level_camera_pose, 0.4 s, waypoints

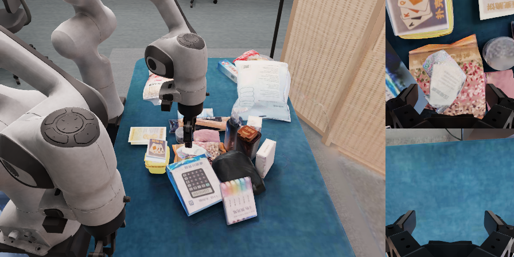R -155 579 277, 0 100 0, 5 0 100, 85. L -5 660 681, -1 100 0, 11 0 99, 85. Camera 770, 0 68 73, 100 0 0
R461645319500600500505500600085 L499665420499600500511500599085

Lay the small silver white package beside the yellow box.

L498679421499600500512500599085
